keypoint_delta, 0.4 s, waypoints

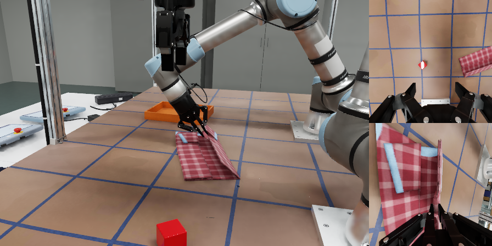R 76 375 1055, 57 82 6, 82 -57 8, 12. L -18 82 597, 0 100 0, 24 0 97, 88. Camera 441, 0 31 95, 100 -1 0

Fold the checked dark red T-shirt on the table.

R478529497505500501528473503 L500500500
